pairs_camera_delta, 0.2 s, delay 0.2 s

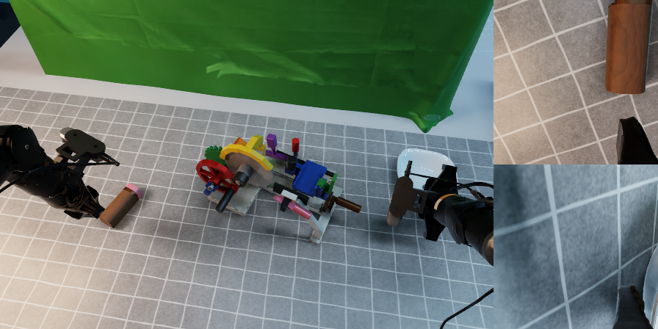R 374 64 733, 18 -10 98, 19 -97 -13, 22. L -287 74 636, 8 44 89, 86 42 -28, 22. Camera 661, 0 -58 -82

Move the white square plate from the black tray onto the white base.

R: position x=+0 y=-1 z=+0 grip=-7 | L: grip=+1
